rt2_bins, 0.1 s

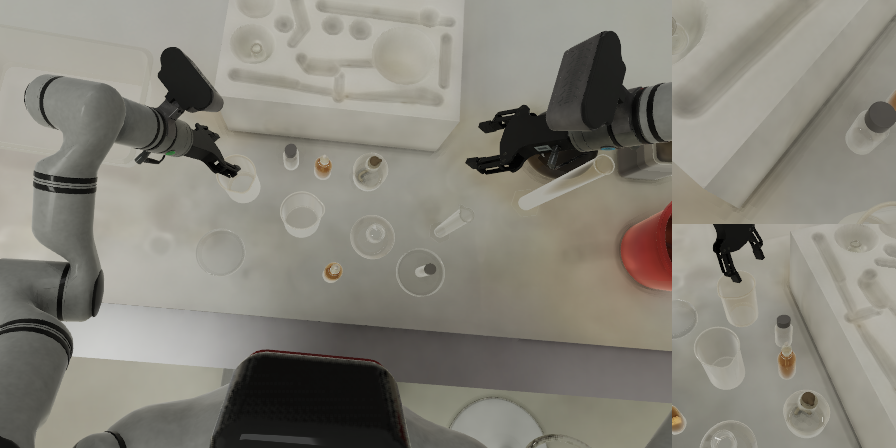R 408 -212 294, 15 47 -87, 96 -29 1, 53. L 414 199 116, 22 -26 -94, -77 -64 -1, 66. Camera 154 12 854, 20 -4 -98, 9 -99 6

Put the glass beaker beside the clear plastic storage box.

0 128 128 128 128 128 128 45 126 128 117 128 128 128 0
